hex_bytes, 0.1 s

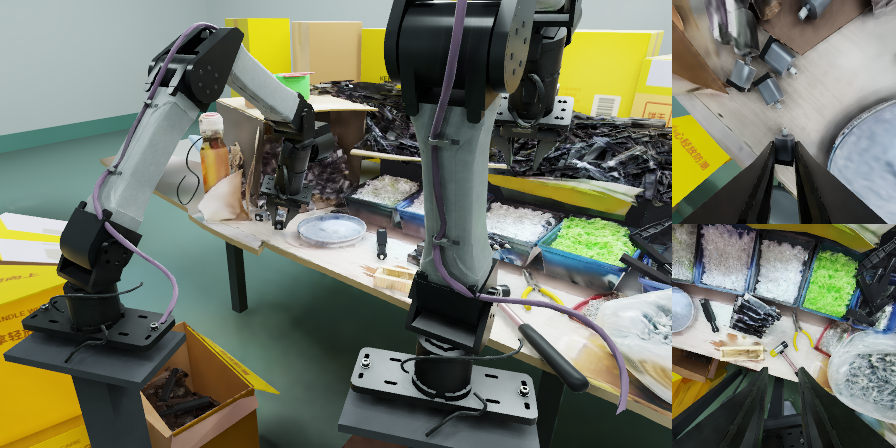R 273 188 671, 17 91 37, 91 0 -42, 30. L -121 401 941, -24 95 22, 97 24 1, 19. Camera 426, 0 40 92, 100 0 0

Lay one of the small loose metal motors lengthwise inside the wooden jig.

800800800800800800A8D800800800800800800FFF
